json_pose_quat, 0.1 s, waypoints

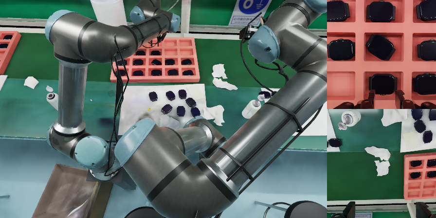R 372 -323 427, 49 -1 -87, 4 100 1, 88. L 697 74 89, -1 0 -100, -5 100 0, 33. Camera -185 -14 930, 47 2 -88, 4 -100 0
{"right": {"position": [0.372, -0.323, 0.427], "rotation": [0.255, 0.018, 0.967, -0.001], "gripper": 0.088}, "left": {"position": [0.697, 0.074, 0.089], "rotation": [0.004, 0.026, -1.000, -0.001], "gripper": 0.033}}

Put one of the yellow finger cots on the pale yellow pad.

{"left": {"position": [0.698, 0.074, 0.093], "rotation": [0.000, 0.027, -1.000, 0.002]}}
